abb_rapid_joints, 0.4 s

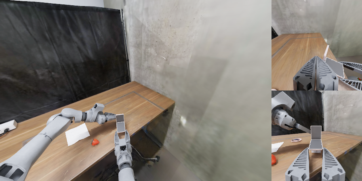R joints -57 1 -50 -74 1 13 -37, 522 130 46, 96 21 -18, 21 -98 -1, 61. L joints 36 40 13 -80 -17 16 -55, 630 175 99, 49 -71 -50, -82 -57 -1, 0. Base. Camera 51 26 679, 86 0 -51, -1 -100 0
T_ROB_R: MoveAbsJ [-57.0,0.8,-49.6,-73.6,0.5,12.5,-37.2], vmax, fine, tool0;
T_ROB_R: g_MoveTo 61.4;
T_ROB_L: MoveAbsJ [36.1,40.5,13.2,-80.2,-17.4,15.5,-54.8], vmax, fine, tool0;
T_ROB_L: g_MoveTo 0.0;
Set_base [0.0,0.0,0.0];

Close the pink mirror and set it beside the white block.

T_ROB_R: g_MoveTo 53.1;
T_ROB_L: MoveAbsJ [50.2,44.7,6.0,-99.0,-21.2,22.1,-49.7], vmax, fine, tool0;
Set_base [-0.1,-0.3,0.0];
